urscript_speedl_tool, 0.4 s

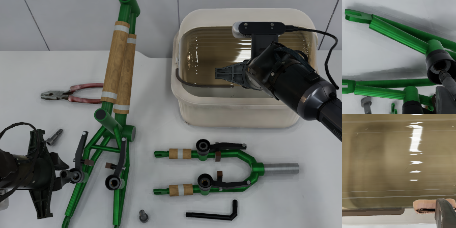R 139 622 487, 4 81 58, 100 -1 -7, 12. L -263 711 315, 24 91 34, -16 -31 94, 20. Camera 852, -5 84 54, 100 5 0

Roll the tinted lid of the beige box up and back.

speedl(in_tool([-0.089, -0.002, 0.051, 0.04, 0.13, -0.01]), a=5) # right
rq_move(224) # right
speedl(in_tool([-0.017, -0.009, -0.004, 0.03, 0.29, -0.02]), a=5) # left
rq_move(232) # left
